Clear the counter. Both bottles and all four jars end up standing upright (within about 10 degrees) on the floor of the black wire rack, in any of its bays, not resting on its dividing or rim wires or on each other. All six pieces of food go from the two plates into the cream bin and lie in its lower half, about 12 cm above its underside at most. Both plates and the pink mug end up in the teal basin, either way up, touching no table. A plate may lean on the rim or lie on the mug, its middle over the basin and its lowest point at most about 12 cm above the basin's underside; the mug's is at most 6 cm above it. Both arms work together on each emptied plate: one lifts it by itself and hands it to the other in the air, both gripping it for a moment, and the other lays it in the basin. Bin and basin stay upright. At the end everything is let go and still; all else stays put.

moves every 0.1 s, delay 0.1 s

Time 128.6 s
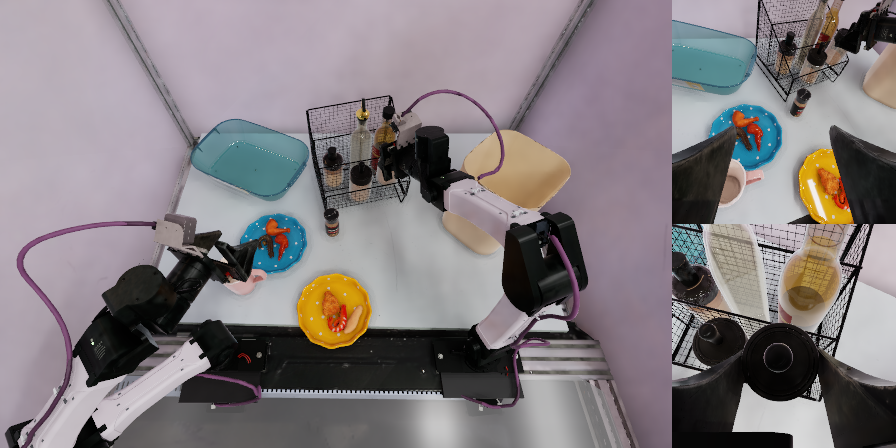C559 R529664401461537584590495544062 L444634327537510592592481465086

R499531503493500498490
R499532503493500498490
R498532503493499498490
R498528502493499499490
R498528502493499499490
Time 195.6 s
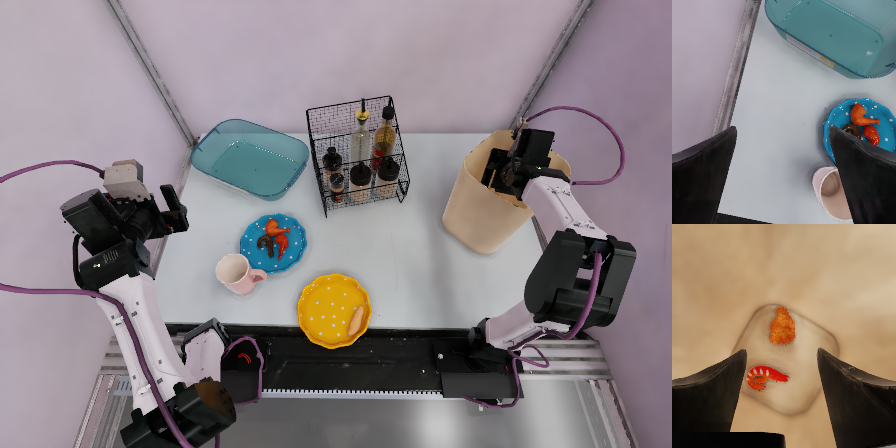C559 R603675385523569569595499468065 L397644349487543589599500514085

R500487500500501500500
R500473500501502501500
R500459498502502500500
R498453495502503501500
R496452486503503500500
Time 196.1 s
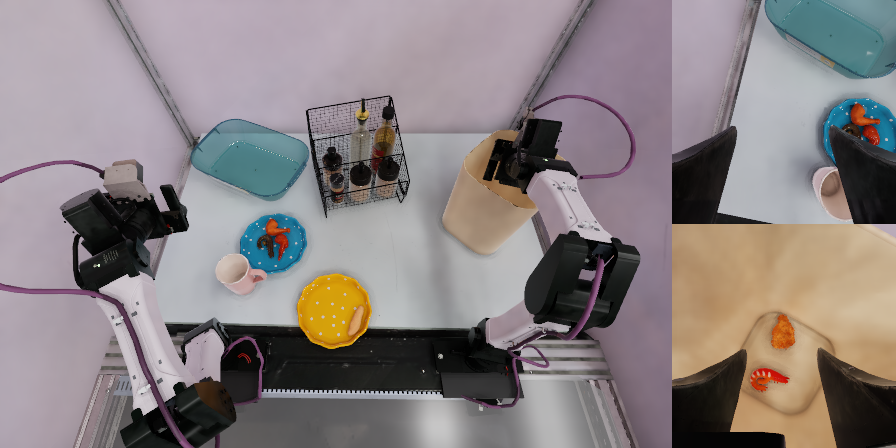C559 R603666386524566571595500468065 L397644349487543589599500514085

R495453480504503500500
R492455472505503499500
R489454469506503498500
R481463469504503499500
R473473471
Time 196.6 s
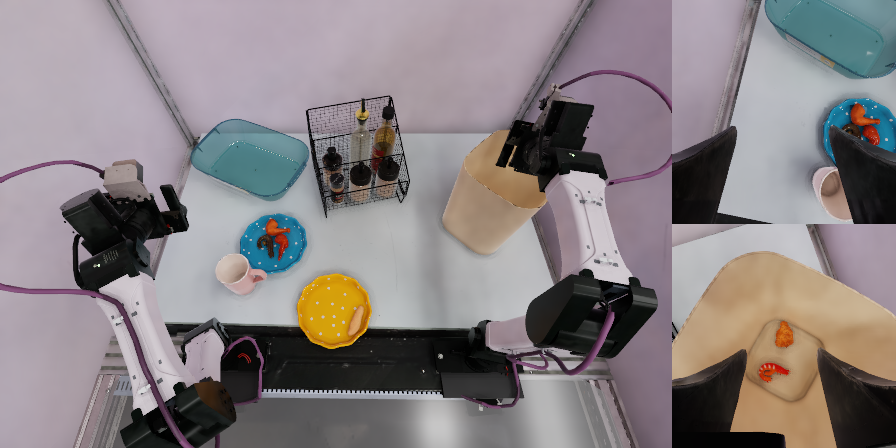C559 R601644380526556578594502467065 L397644349487543589599500514085

R470484473497502501500
R467495474494503502500
R467502473491504503500
R465504471491505503500
R476505477492505502500
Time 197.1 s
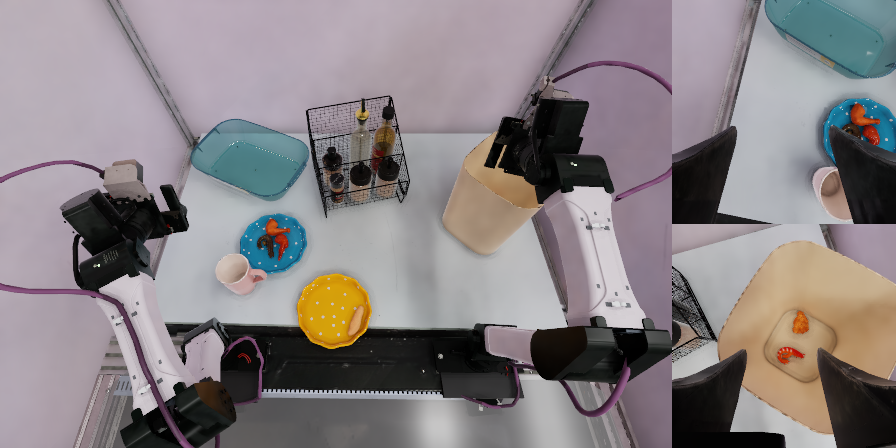C559 R587634371523555580595503470065 L397644349487543589599500514085

R477508475492506502500
R477511474491507502500
R469513471490506502500
R477511476492505501500
R481514475492507501480
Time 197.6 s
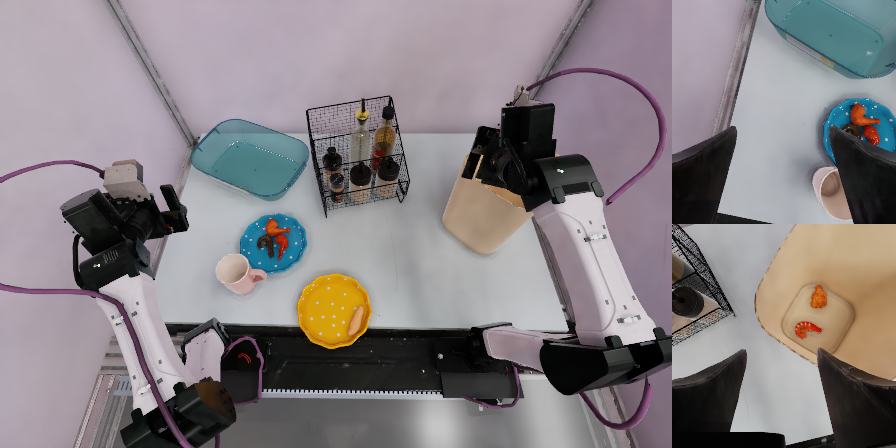C559 R573634363520561577596505472065 L397644349487543589599500514085

R482518473492507501480
R475521471492506501486
R480520476493505500500
R484526476492507499500
R485533475490508498500
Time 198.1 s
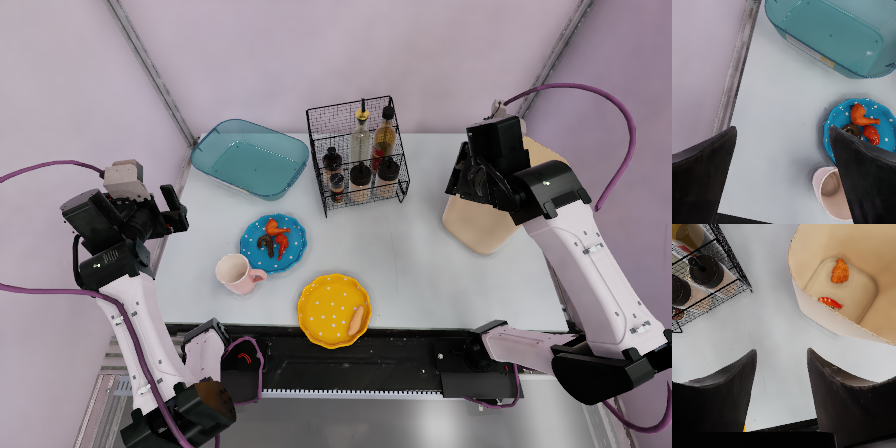C559 R562636354516565574596508472046 L397644349487543589599500514085

R479540471489507498500
R486535476490506497500
R489535476491507497500
R489535477491507497500
R483540473491506497500
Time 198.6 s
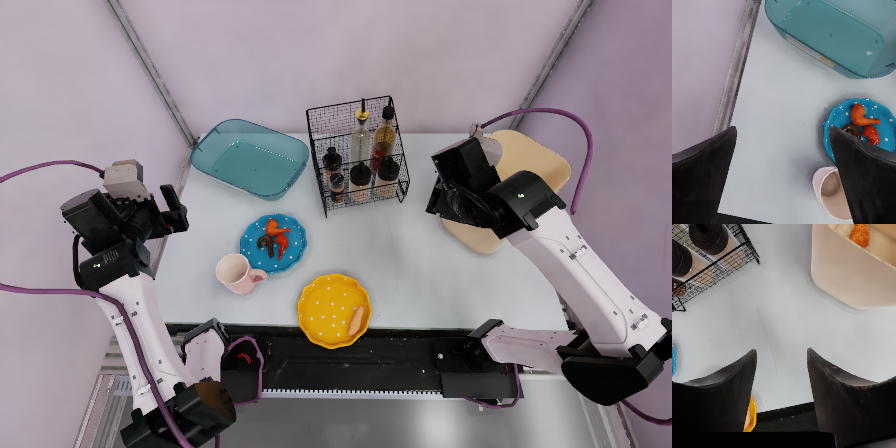C559 R552644346514571569595510471046 L397644349487543589599500514085

R489535477492505496500
R490535478492506495500
R490536478492507495500
R485541475492506494500
R490538480492505493500
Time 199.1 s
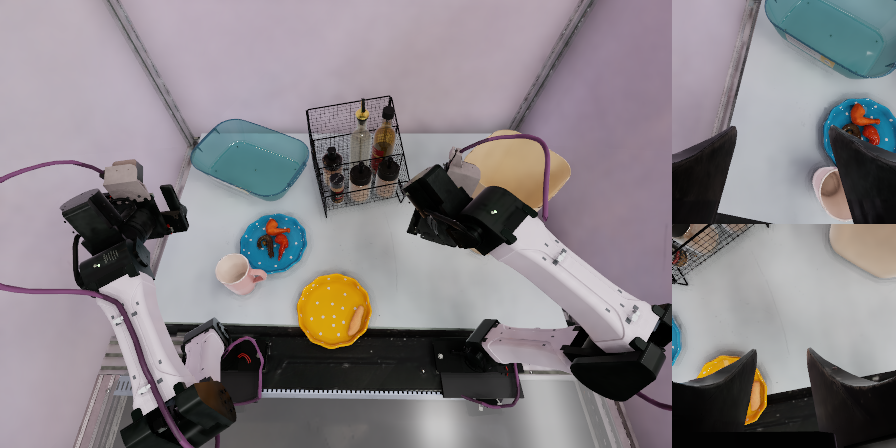C559 R542652338509576564595513471046 L397644349487543589599500514085

R491538480492506492500
R490537480493506493500
R486541475492505493500
R492537479493504492500
R492537479494505492500
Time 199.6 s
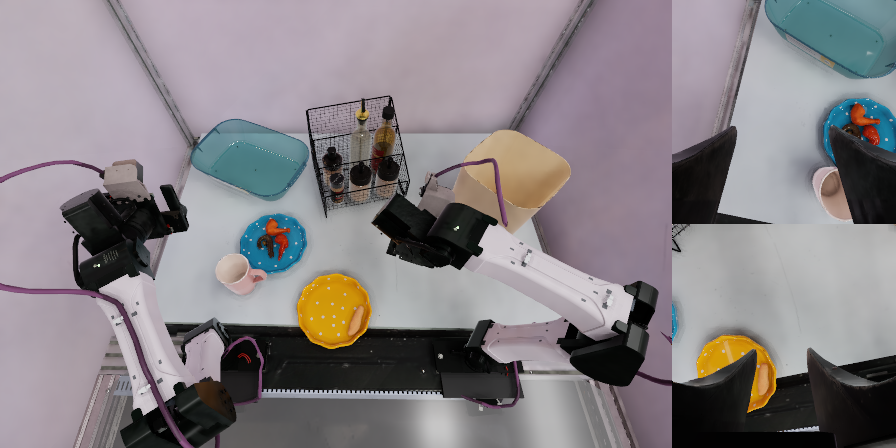C559 R532662330508581559594513470046 L397644349487543589599500514085

R490537478494505492500
R485541473493504492500
R491536479493504491500
R491536478493504492500
R489536477493504493500
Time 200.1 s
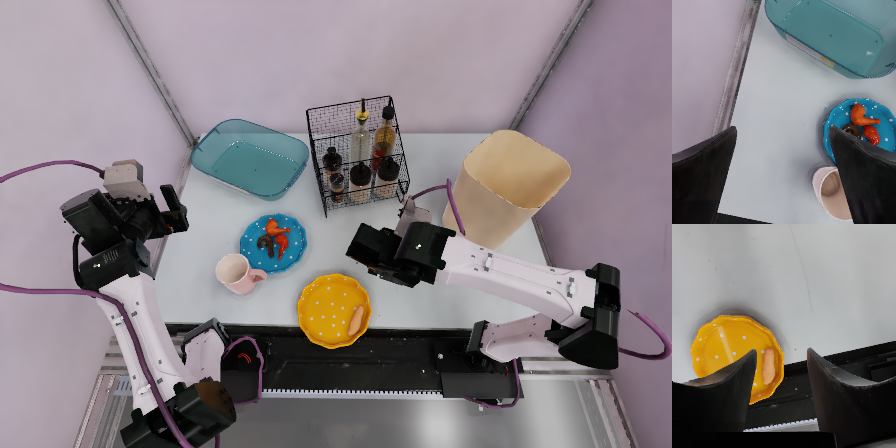C559 R523670323509584554594511468046 L397644349487543589599500514085

R483540472492502493500
R488536476493502492500
R489536476493503492500
R488535476494503493500
R485535474493503493500
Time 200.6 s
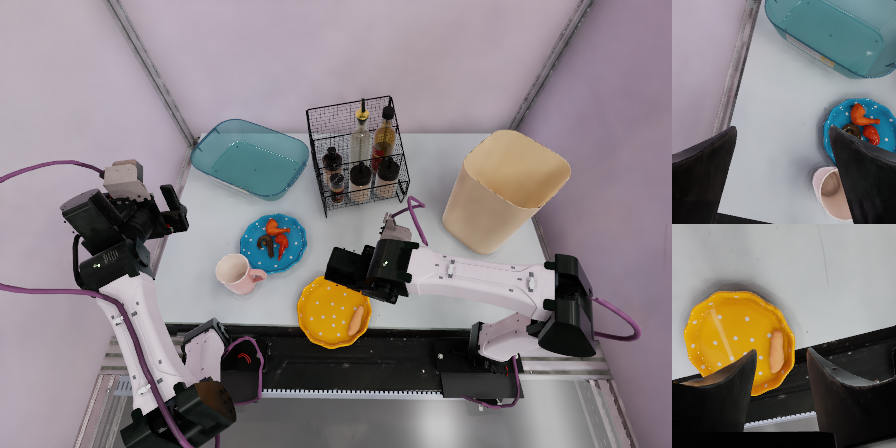C559 R514679315509587548594508467046 L397644349487543589599500514085

R488531478494502493500
R490526481495503493500
R492520484496503494500
R493518485497502494500
R496519486497501494500
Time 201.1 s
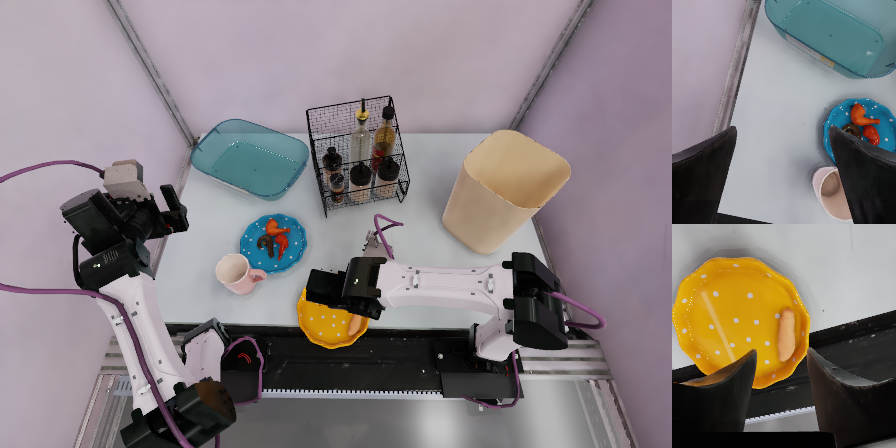C559 R506687309510590542594506466046 L397644349487543589599500514085

R499518488498501493500
R502515491498501493500
R503513492499501493500
R504513492498501493500
R504514492499501493500
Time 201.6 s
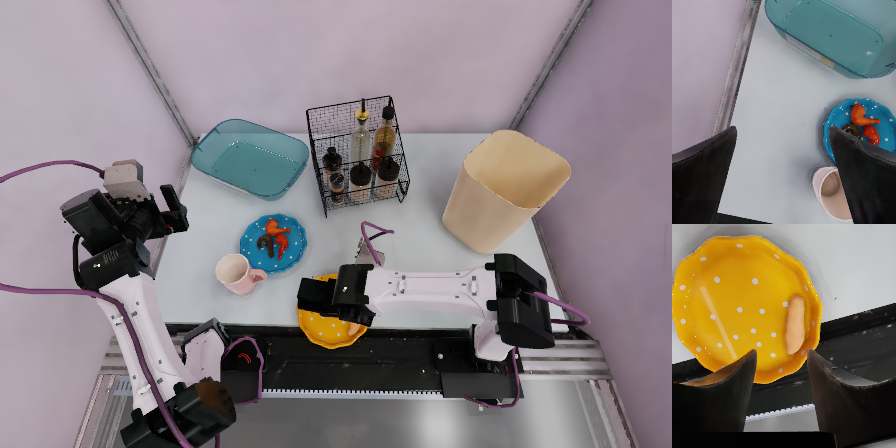C559 R502690306509591540594506466046 L397644349487543589599500514085

R504515491498501492500
R505514492499501492500
R507512493499501492500
R509511495499501492500
R511510496500501492500
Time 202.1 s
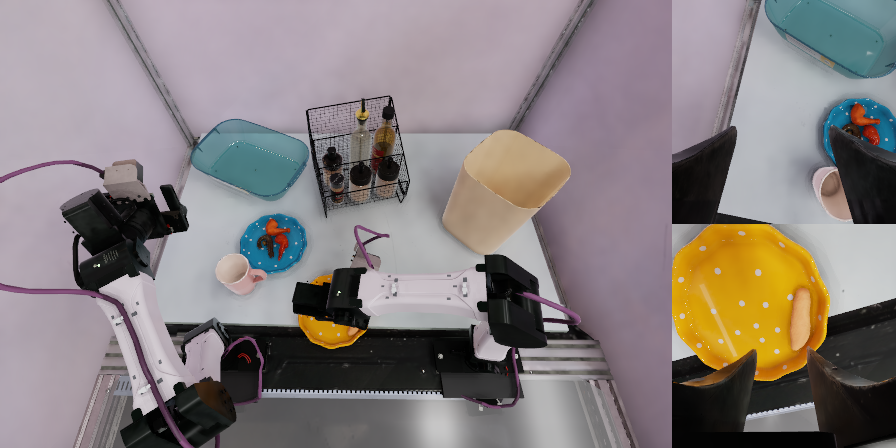C559 R500691304509592539594505466046 L397644349487543589599500514085

R511510496500501492500
R511510497500500492500
R511510497500500492500
R511509497500500492500
R511505498500500494500
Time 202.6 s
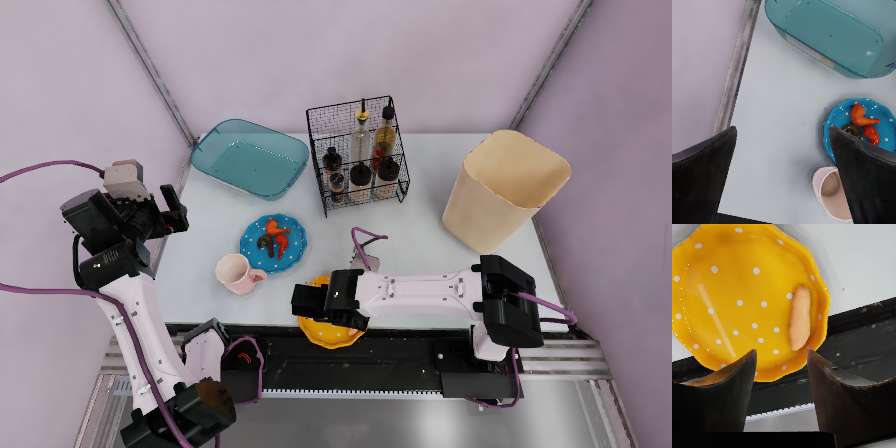C559 R500693304511592539594503465046 L397644349487543589599500514085

R509502499500500495500
R507500501
R505500501
R502500501
R501500502
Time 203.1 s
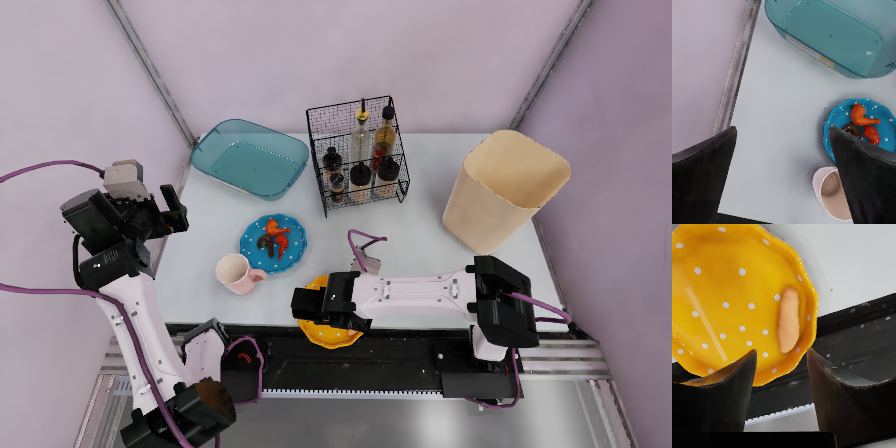C559 R502694303515591538594498465046 L397644349487543589599500514085

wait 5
R502507504
R505515507
R506521508
R507525508
R501522507
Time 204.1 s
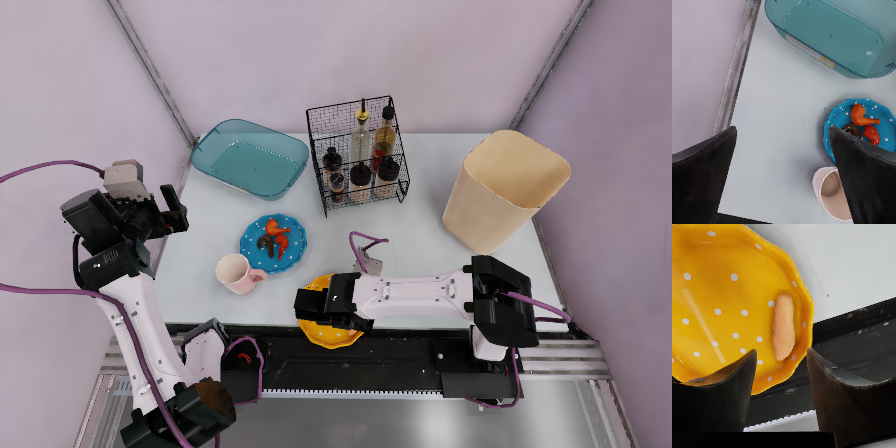C559 R504697304517591538594497465046 L397644349487543589599500514085

R498520506
R496515504
R497514504
R497513503
R498513503
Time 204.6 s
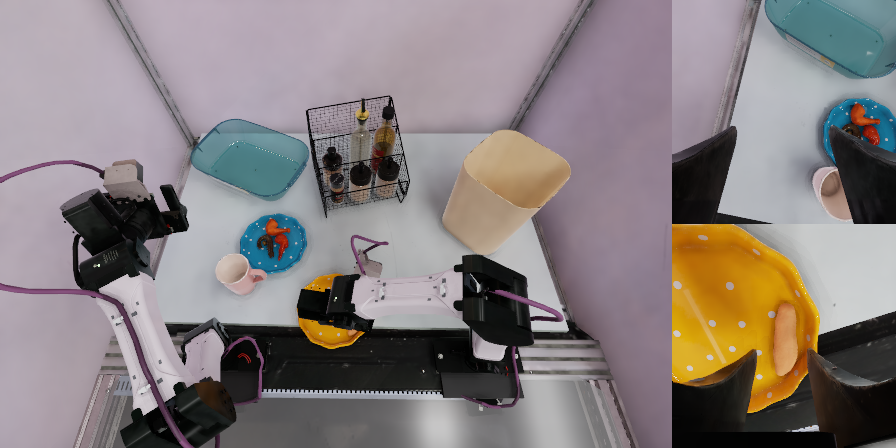C559 R504702305516591538594498465046 L397644349487543589599500514085

R498514503
R497513504
R497513504
R499510503
R500507503
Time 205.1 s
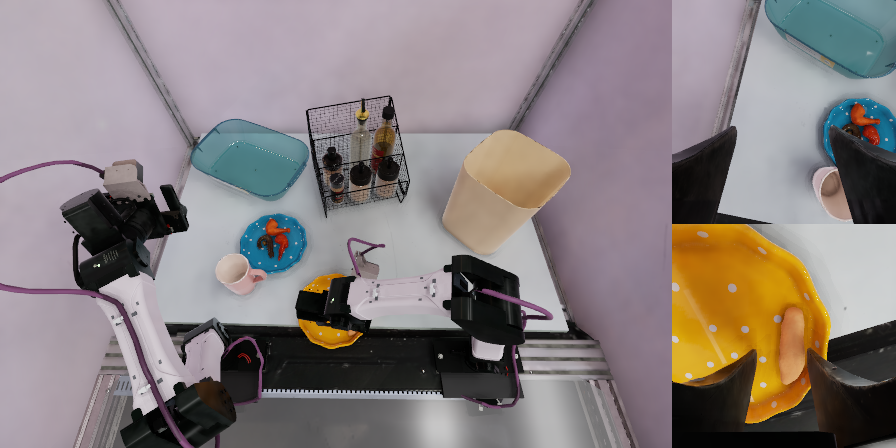C559 R502706305516591538594498465046 L397644349487543589599500514085

R501504502
R502504502
R502504502
R502504502
R502503502
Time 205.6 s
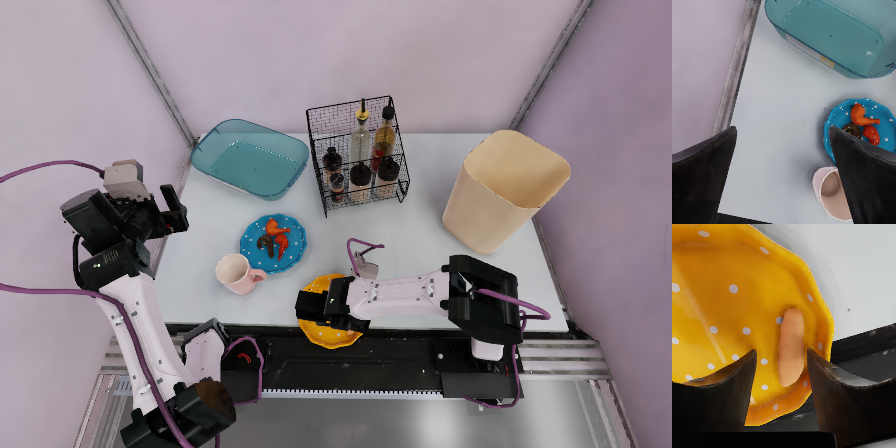C559 R502707305516591538594498465046 L397644349487543589599500514085

R501502501
R500501501501500501460
R500500500501500501460
R501500500500500500467
R501500499500500500476
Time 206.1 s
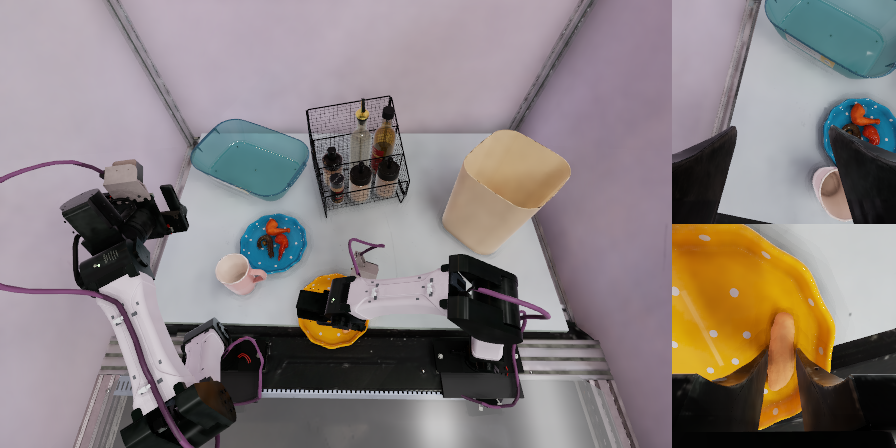C559 R502707306515591539594499466025 L397644349487543589599500514085

R501500499500500500476
R501500499500500500476
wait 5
R501487499
R501474499
R506460502
R509447506501500501490
R519440517503500502490
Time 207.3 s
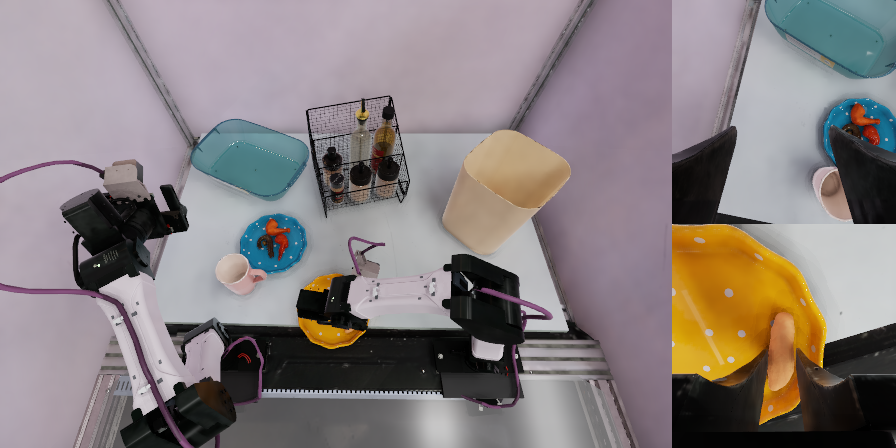C559 R504704306517591538594497466025 L397644349487543589599500514085

R533440526505500502490
R546444533506500499490
R552448535506499498490
R556452534507498496490
R557454532508497496490
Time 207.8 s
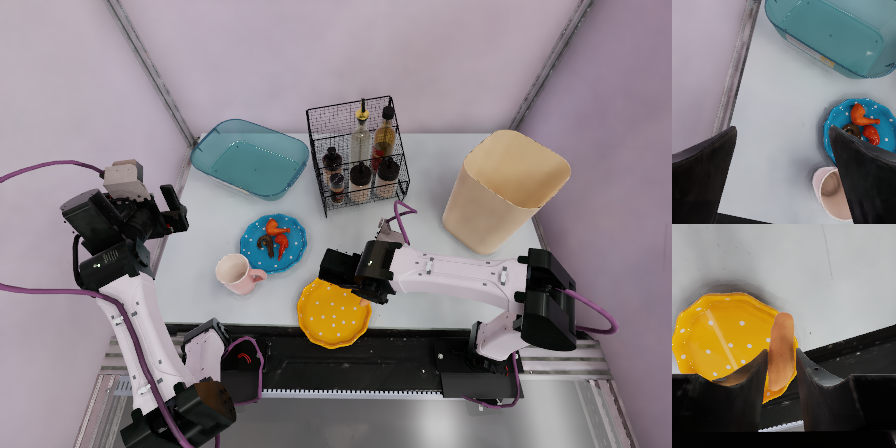C559 R515684318513589544592505462025 L397644349487543589599500514085

R555452532510496496490
R553450532511496497490
R551449532513496497490
R549447532514496498490
R545443533516496500490
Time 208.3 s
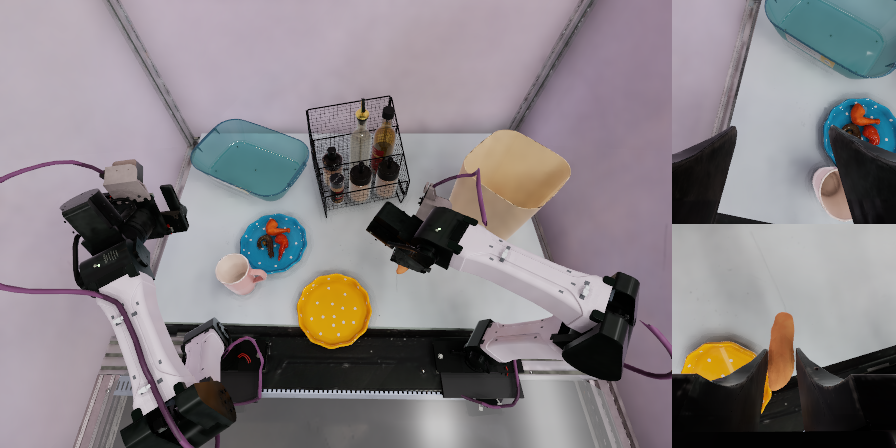C559 R537668331516583553592507461025 L397644349487543589599500514085

R542438535518496502490
R538434538521495503490
R535433539522495504490
R533433540522494504490
R530433541523492505490
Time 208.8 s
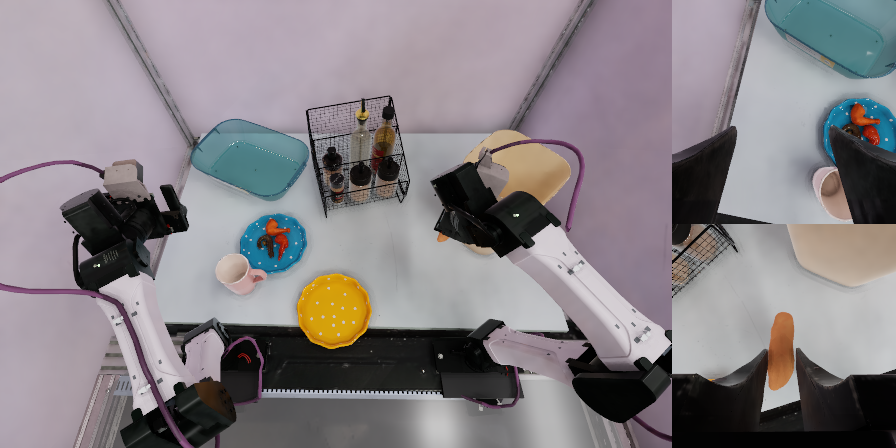C559 R558650342520572567590513459025 L397644349487543589599500514085

R529434543523491505490
R529434544523490505490
R525441543521489503490
R520448542520488501490
R516456541517487500490
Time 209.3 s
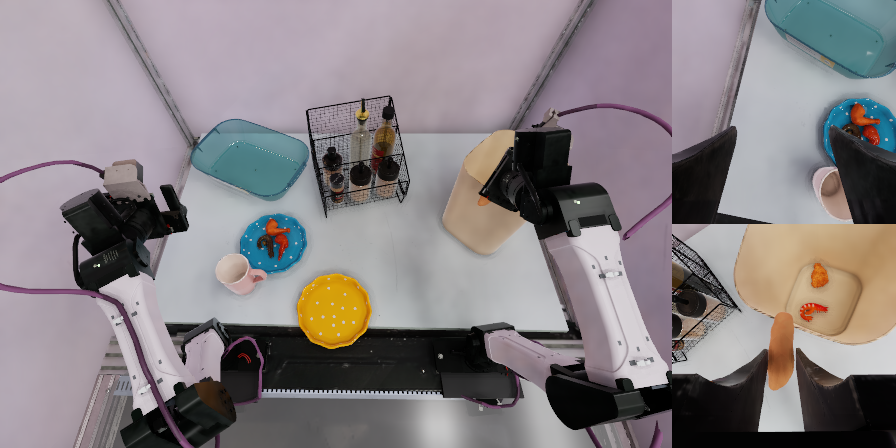C559 R578635354523560577588520458025 L397644349487543589599500514085

R505463533515488500490
R509469533513490498490
R513475533512491495490
R520480537510492493490
R516479532510493494490
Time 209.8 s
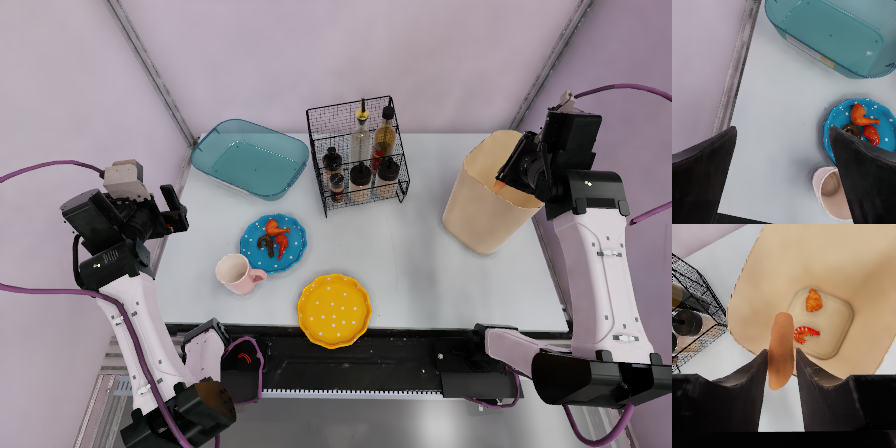C559 R588634363522558579591518462025 L397644349487543589599500514085

R513485531508493493490
R513489531507493492490
R519496533506494490490
R514494529506495492490
R512502529504495494490
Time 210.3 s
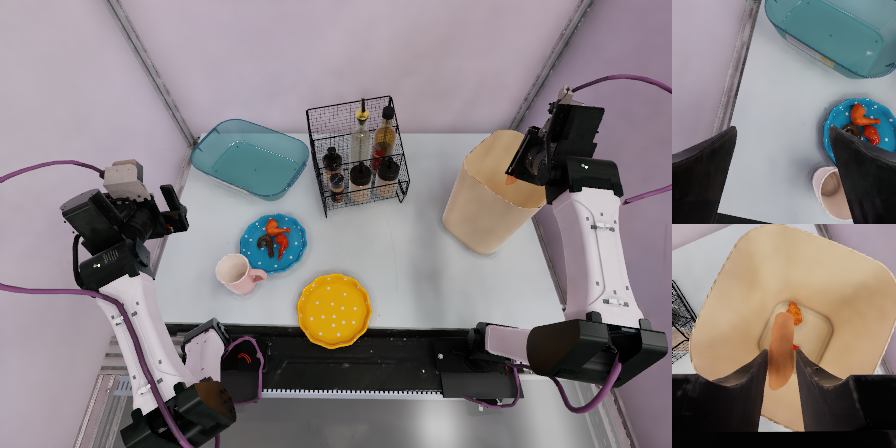C559 R597639370526559576592507462025 L397644349487543589599500514085

R511508529502496495490
R510506528503496496490
R509515528501497498490
R507518528500497499490
R504508525503497500490
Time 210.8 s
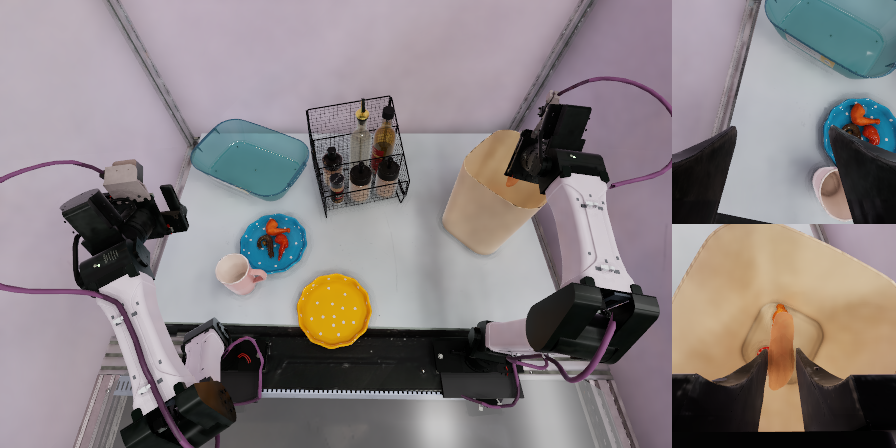C559 R601649375528564572593500464025 L397644349487543589599500514085

R503514526502497501490
R502518526502497502490
R500510524504497502490
R499516522503497502490
R499515520504497502490
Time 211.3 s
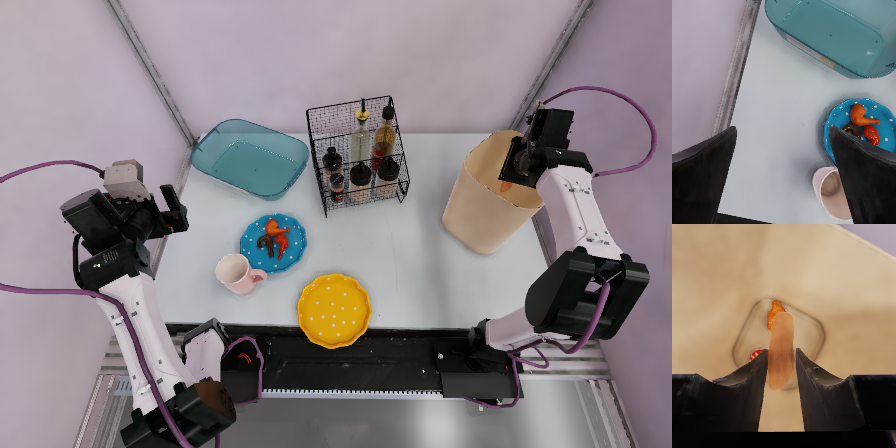C559 R603661380527570566593498464025 L397644349487543589599500514085

R498508520506497501490
R498509519507496501490
R498506519508496501490
R498505518509496501490
R497502519509496501490
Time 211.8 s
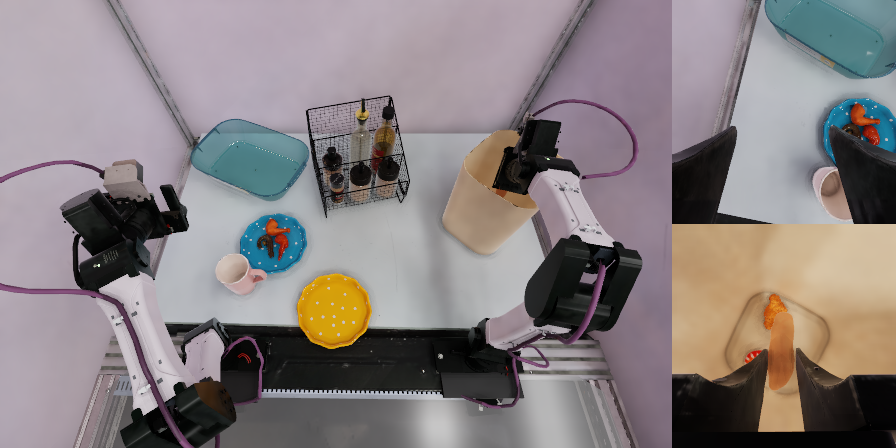C559 R604670380527573563593497464025 L397644349487543589599500514085

R497496519509496501490
R496495519509495501490
R496494519509495501490
R496497517508495501490
R496498517508496502490
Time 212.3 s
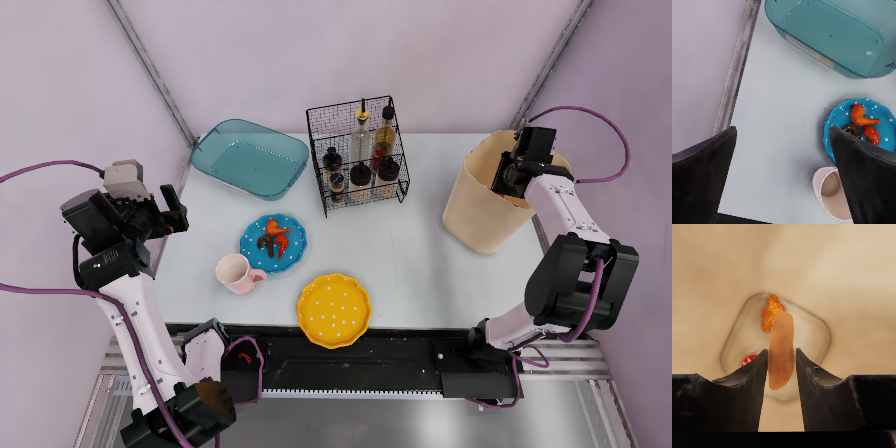C559 R604674381527572564593496465025 L397644349487543589599500514085

R496498517508496502490
R495496517508496502490
R495493517508496502490
R495490517508496502490
R495489517508496502490
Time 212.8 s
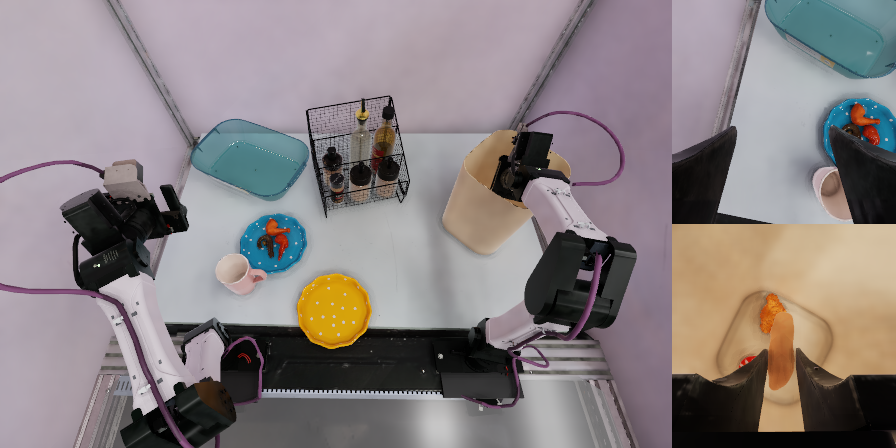C559 R604677381527572563593496465025 L397644349487543589599500514085

R495489516507496502490
R495490514507496502490
R497491511505497501490
R498492508504498501490
R500494505
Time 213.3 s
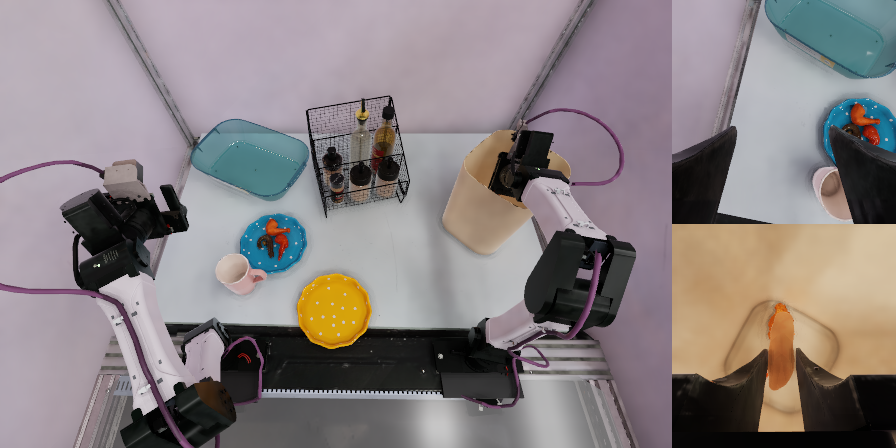C559 R603676384524570568595499468025 L397644349487543589599500514085

R501495503
R502496502
R502496501
R501496501
hold
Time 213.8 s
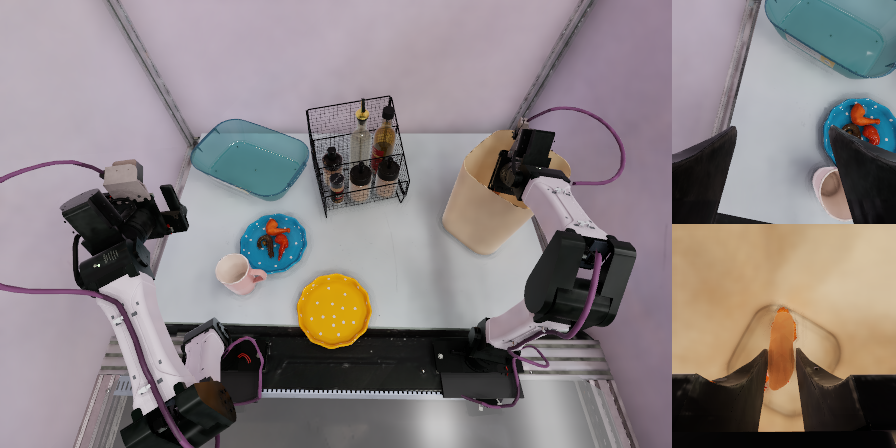C559 R603675385523568569595500468025 L397644349487543589599500514085

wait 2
R500502498
R500501498
R500501498
R500501498
R499501498
R499501498
R500501498
R499501499
hold
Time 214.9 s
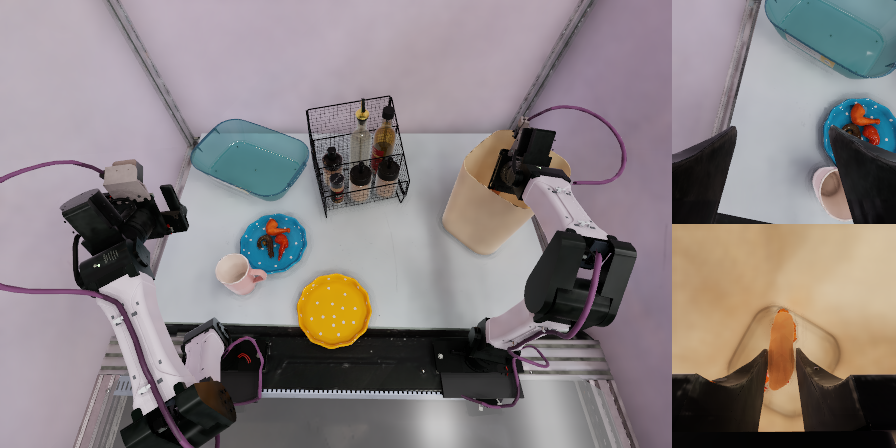C559 R603674385523568569595500468025 L397644349487543589599500514085

hold
hold
R500500500500500500522
R500500500500500500522
R500500500500500500520
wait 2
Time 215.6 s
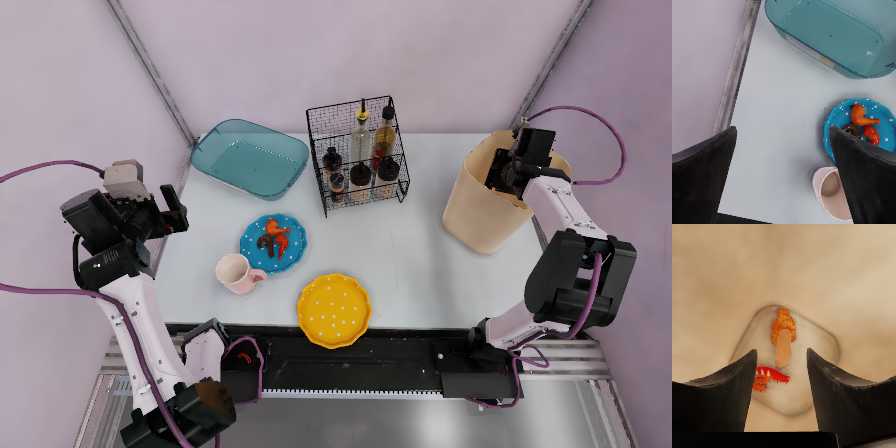C559 R603674385523569569595500468045 L397644349487543589599500514085

hold
hold
R500487499
R500473499501502500500
R500458498502502500500
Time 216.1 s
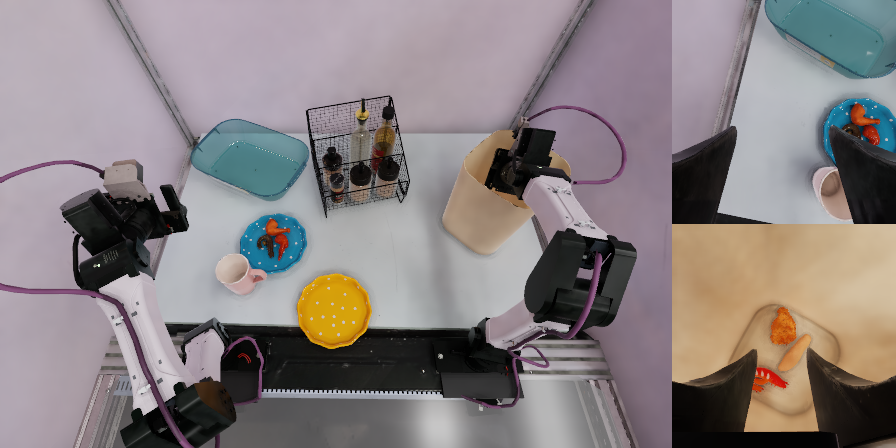C559 R603673385523569569595500468045 L397644349487543589599500514085

R499449496504503500500
R498444486506503499500
R496440478508503498500
R491437473510503497500
R486435473512502496500
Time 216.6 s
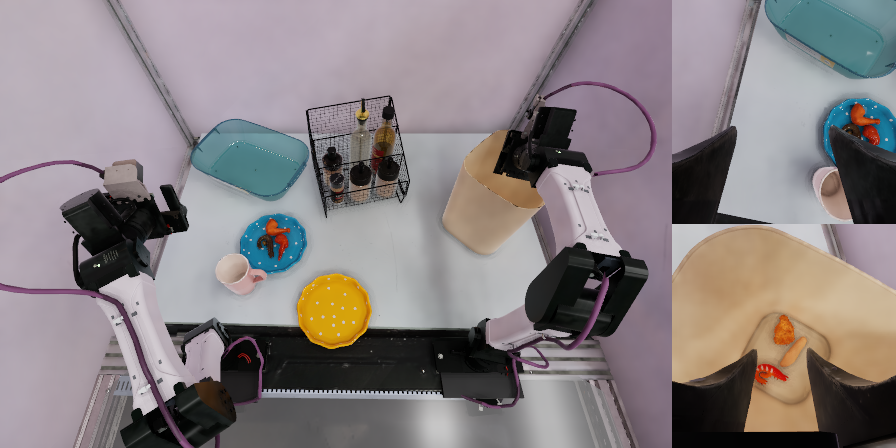C559 R603655383524564573595501468045 L397644349487543589599500514085

R474449479508500496500
R465465485503499497500
R460478490499498497500
R473491492
R475495493496501498500
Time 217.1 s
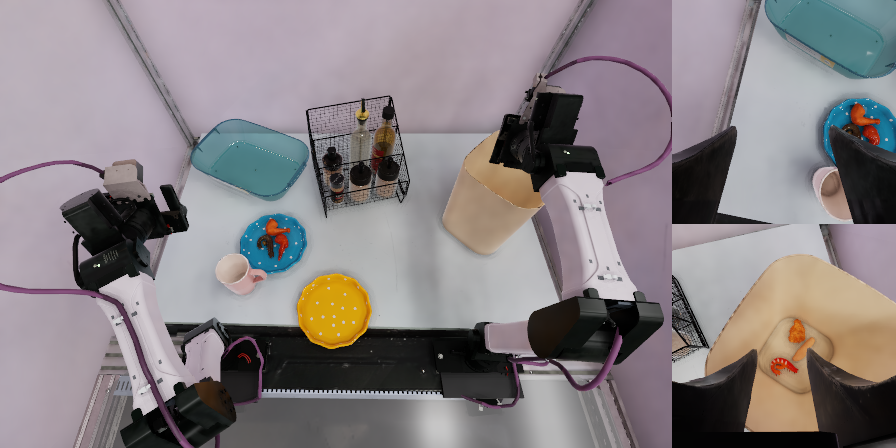C559 R590637379522556580597499474045 L397644349487543589599500514085

R473496494496502499500
R463494496496500498500
R467496499496500499500
R469503498496501499500
R471508497496501499500
